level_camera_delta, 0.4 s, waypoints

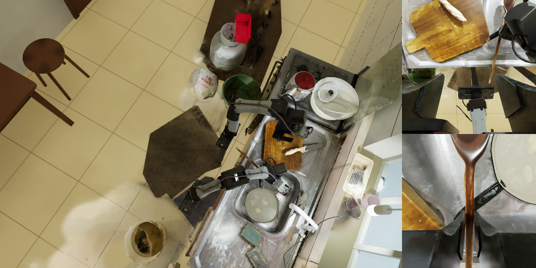R 424 1620 267, 36 93 -12, -68 17 -72, 14. L 435 1283 445, 42 88 -23, -48 0 -87, 87. Camera 1638, 0 95 32, 100 0 0

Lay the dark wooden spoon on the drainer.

R475452443489519485486 L500500500
